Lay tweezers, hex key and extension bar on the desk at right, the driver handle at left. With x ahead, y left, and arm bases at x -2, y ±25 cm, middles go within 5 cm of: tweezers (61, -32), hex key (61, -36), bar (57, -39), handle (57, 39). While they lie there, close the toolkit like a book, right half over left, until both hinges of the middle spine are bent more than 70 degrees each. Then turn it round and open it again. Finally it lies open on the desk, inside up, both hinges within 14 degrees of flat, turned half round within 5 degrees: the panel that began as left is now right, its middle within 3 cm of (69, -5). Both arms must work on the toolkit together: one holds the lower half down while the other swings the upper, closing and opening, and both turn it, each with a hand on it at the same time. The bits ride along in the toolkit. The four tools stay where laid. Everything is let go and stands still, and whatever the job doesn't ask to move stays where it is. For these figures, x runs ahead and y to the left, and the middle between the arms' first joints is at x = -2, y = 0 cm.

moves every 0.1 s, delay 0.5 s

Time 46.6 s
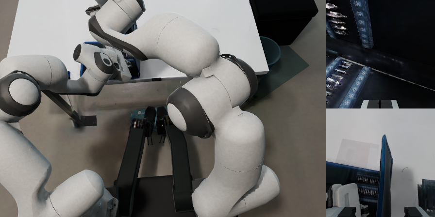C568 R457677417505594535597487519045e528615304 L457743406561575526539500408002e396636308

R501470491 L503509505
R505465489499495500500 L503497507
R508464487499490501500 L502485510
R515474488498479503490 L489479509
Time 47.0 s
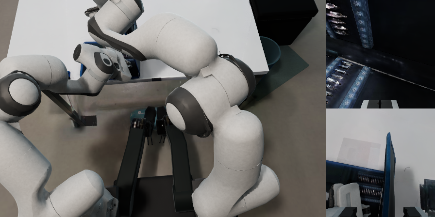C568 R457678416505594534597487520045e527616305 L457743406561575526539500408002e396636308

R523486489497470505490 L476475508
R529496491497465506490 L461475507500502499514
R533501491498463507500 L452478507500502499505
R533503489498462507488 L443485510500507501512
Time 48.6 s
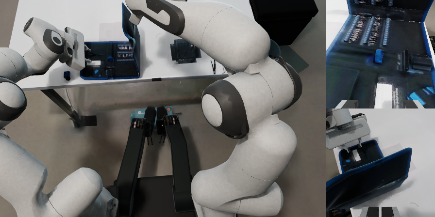C568 R480666416459590511522498598002e548608301 L403730411552586504512497401049e387635302

R496499495498497504498 L505509515504503497500
R498499497498498503498 L504506514504503497500
L504506513504503497500
L503508511503502497500
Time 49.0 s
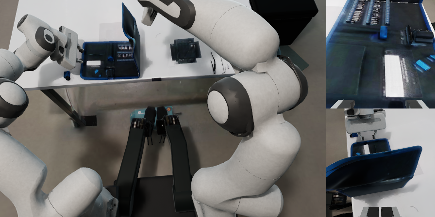C568 R480666415456590508513498599002e550609301 L399737413552585502509496400049e384641304

L501508508502501498500
L500506505
L499503502
hold
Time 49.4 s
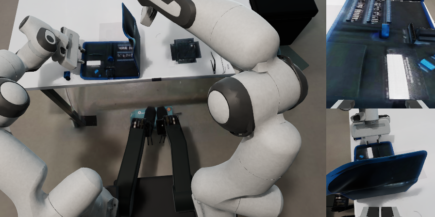C568 R480666414454589505511500599002e550609301 L399737415553585502508498400049e384643305

L500496499
L500496499
L500497498
L500498497
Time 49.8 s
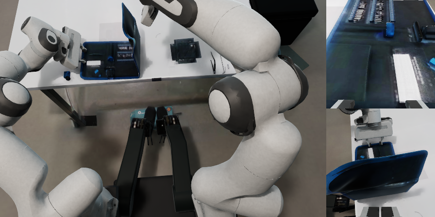C568 R480666414453588505511500599002e550609302 L400740417555584503507500400049e383646307

L500498497
L500498497
L500498497
L500498497
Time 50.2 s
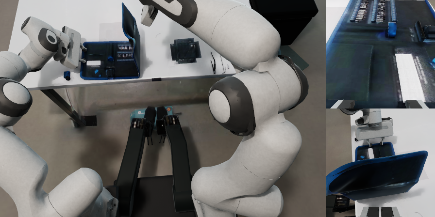C568 R480666414453588505511500599002e550609302 L400739417555584504507500400049e383647307

L500498497
L500498497
L500499497
L500500497
L500501497
L500502498
L499501499
hold
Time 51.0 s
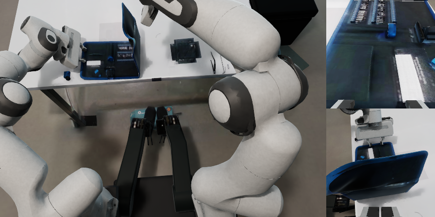C568 R480666414453588505511500599002e550609302 L400739417555584504506500400049e383646307

hold
hold
hold
hold
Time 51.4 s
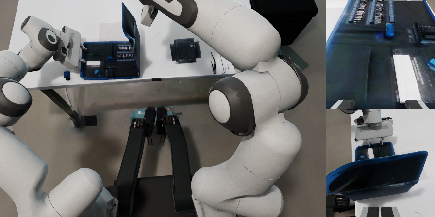C568 R480666414453588505511500599002e550609302 L400739416554584503506499400049e384646306

R501509518 L501503500
R501518537500499500498 L501505499
R499533544 L501508499
R497547546 L501510499
R489554534 L501511500e491510498
R483553522 L502512500e489512498
R472534513 L502516499
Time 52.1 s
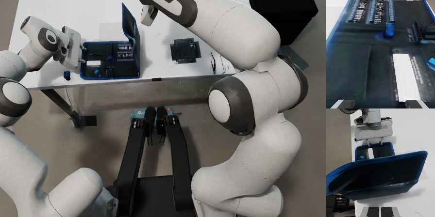C568 R480667416453588505511500599002e550611305 L400739416554584503506499400049e383646306

R465516507504499499498 L502522498502500497500
R460502504504500498498 L502522499502500497500
R459497504504501498498 L502519501501500497500
R460500505504501498498 L502517502501500497500
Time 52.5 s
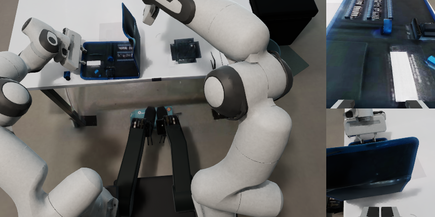C568 R478681425452588502510503599002e549619314 L400741415552585502506498400049e383646306

R462507507503501499498 L502517501501500497500e487521499
R464515509503502499498 L502517502501500497500e485522498
R464521510503502499498 L502517502501500496500
R496516498503502499498 L503517502501499496500
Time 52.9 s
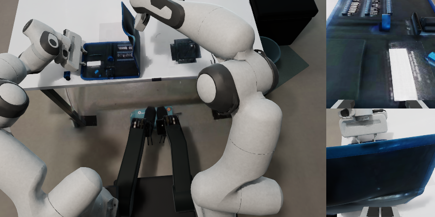C568 R467686425452588501508503600002e545625318 L400742414552585503507499400049e382646305

R527509485503502500498 L503517502500499497500
R553506476503502499498 L503517502
R568504466 L503517502
R562522467 L503517502e491519501
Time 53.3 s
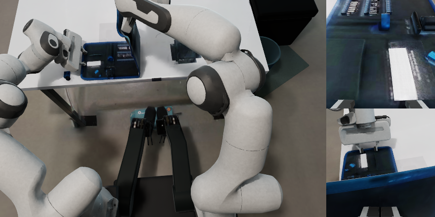C568 R454689424453588501508503600002e540627319 L400742414552585503506500400049e380647305

R550543472 L503517502e491520500
R526553478 L503517502
R507555484 L503517501500499497500
R488541489502499500498 L503517501500500497500
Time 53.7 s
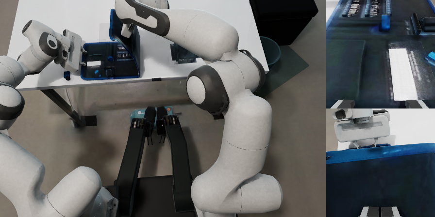C568 R462693422452588503510502599002e542626318 L400742414553585503506500400049e379648304

R476527494502499499498 L502517501
R468516498503498496498 L502517501
R464510500503499493498 L503517501
R463510503503500491498 L503517501
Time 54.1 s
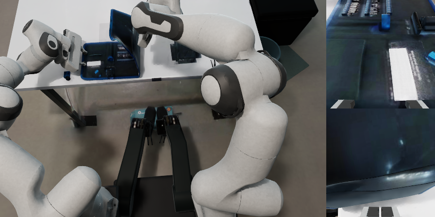C568 R473707415454589503511503599002e547621316 L400742414553585503506500400049e378649304

R462514503502500490498 L503517501
R464520504501500490498 L502517501
R467525505500500490498 L502517501e491520501
R472529506500500490498 L502517501e491520500
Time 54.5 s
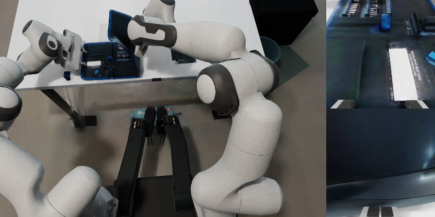C568 R466713413456590502509503600002e544624317 L400742414553585503506500400049e378649303

R476531507501500490498 L503517501
R483527508501501491498 L503517501500499497500
R488523509501501493498 L503517501
R495514509501501495498 L503517501
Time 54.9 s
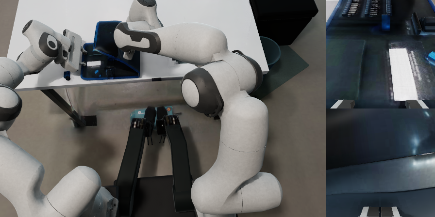C568 R454718412466594502509502600002e534629319 L400742414552585503506500400049e377649303

R499506509502500497498 L503517501
R502490508 L502502503
R503477507 L502487504
R502474500500508500498 L502471514499492500486
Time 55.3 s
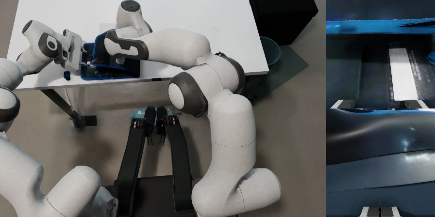C568 R447726411474597500509502600002e528635321 L400742414553585504506501400049e376650303

R502475492499515502498 L501456523498485503486
R502482482497524505498 L498444535497476507472
R502490473495530508498 L496437544497470511485
R503496467494534510498 L505443547495466511477
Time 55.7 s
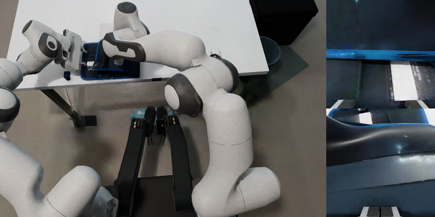C568 R447726413474597501509502600002e526636321 L400742414553585504506500400049e377649303

R506498464494535510498 L513453547493465510500
R509498463494536510498 L527472542491464505500
R510497464494537510498 L536486540490463501500
R511496464494537509498 L541496537489463498497
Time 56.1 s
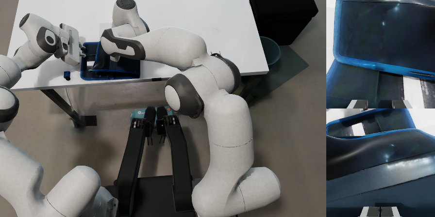C568 R445721411470595504532507594002e527632319 L400728423547587513531497405003e381645304

R511496464494537509498 L543501536489463497497
R511496464494537509498 L543500537489462496497
R511497464495537509498 L545500539490462495497
R511497465495538508498 L545502540490462494497
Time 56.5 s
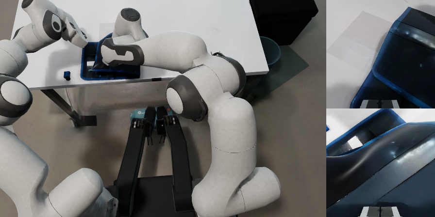C568 R444723404463592508559517579002e527627315 L407719433536591519560493420003e391640308

R512497466495538508498 L544505539489463493497
R512498468495538508498 L535514533491471493497
R512500470495537509498 L526521528494480494497
R513506475496528507498 L514531520497489495497
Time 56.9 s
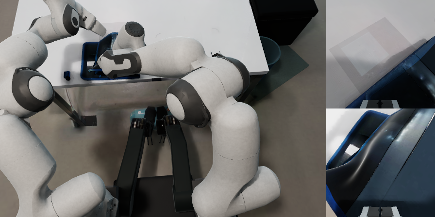C568 R443724394457589517583531546002e526621310 L423719442527594520588484456003e404643315

R513512480498519504498 L505537514499494496497
R513520487500511502498 L500528510499497496497
R513527493501506500498 L500516510500498497497
R510522497502504500498 L502504510501499497497
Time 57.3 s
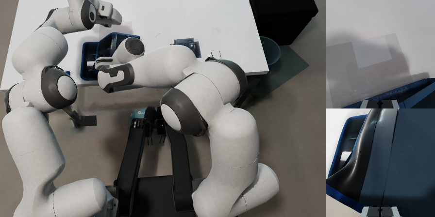C568 R443725387457587526590540515002e523618305 L433721448524595520596479482003e412649320

R507516499501503501498 L504497510502499498497
R505507500502502501498 L505496509
R503500500 L505497508
R503497501 L504499506
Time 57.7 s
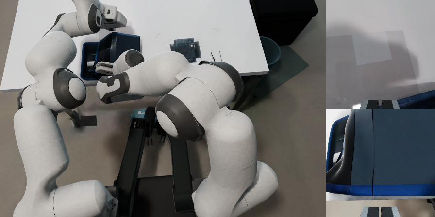C568 R444730382458586529590543501002e521618304 L433731449525595518597477487003e415656323

R502497501 L501500505
R503498500 L499500503
R504500499 L498500502
R504501498 L498499500
